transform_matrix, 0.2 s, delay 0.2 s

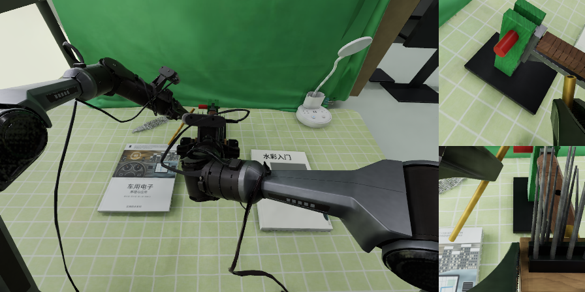R 370 53 130, 83 -1 -56, -2 -100 0, 86. L 470 129 145, 28 -67 -68, -83 -53 18, 8. Camera 13 38 515, 67 -2 -74, 1 -100 4
right matrix: 0.559 -0.016 0.829 0.370 -0.010 -1.000 -0.012 0.053 0.829 -0.002 -0.559 0.130; gripper: 0.086
left matrix: 0.487 -0.827 0.279 0.470 -0.514 -0.531 -0.674 0.129 0.705 0.185 -0.684 0.145; gripper: 0.008

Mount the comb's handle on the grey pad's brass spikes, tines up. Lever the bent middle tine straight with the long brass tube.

right matrix: 0.491 -0.013 0.871 0.368 -0.004 -1.000 -0.013 0.052 0.871 0.003 -0.491 0.120; gripper: 0.045
left matrix: 0.485 -0.828 0.280 0.470 -0.516 -0.530 -0.673 0.129 0.706 0.182 -0.684 0.145; gripper: 0.000
